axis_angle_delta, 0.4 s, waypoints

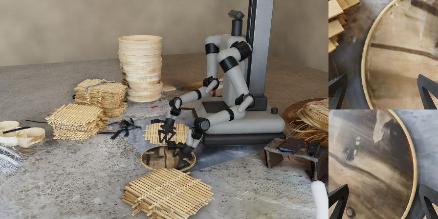R 461 167 55, 32 51 -80, 33 -85 -41, 90. L 412 419 52, 51 -21 -83, 10 -95 30, 90. Base. Camera 561 1964 908, -5 -94 -34, -100 6 0

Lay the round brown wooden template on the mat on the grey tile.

right position: 0.8 -0.5 -1.0; rotation: -0.60 -0.79 -0.10 1.3; gripper: 8.9
left position: 0.0 -0.1 -1.2; rotation: -0.03 0.88 -0.47 0.5; gripper: 8.9
base: 0.0 0.0 0.0
